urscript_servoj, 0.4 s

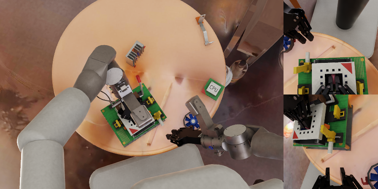R joints 5 52 -73 -90 69 -2 -1, 228 -113 62, 36 60 -71, 34 -80 -50, 23. L joints -62 -6 123 -32 -15 -43 -61, 312 -14 103, -48 -13 -87, -26 96 0, 5. Camera 113 32 1304, 22 -7 -97, -30 -95 0
servoj([0.0810, 0.9077, -1.2760, -1.5718, 1.2092, -0.0361, -0.0149]) # right
rq_move(172) # right
servoj([-1.0817, -0.0984, 2.1412, -0.5578, -0.2640, -0.7506, -1.0661]) # left
rq_move(236) # left

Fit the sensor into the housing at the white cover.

rq_move(173) # right
servoj([-1.0946, -0.0808, 2.1400, -0.5940, -0.2663, -0.7268, -1.0620]) # left
rq_move(255) # left
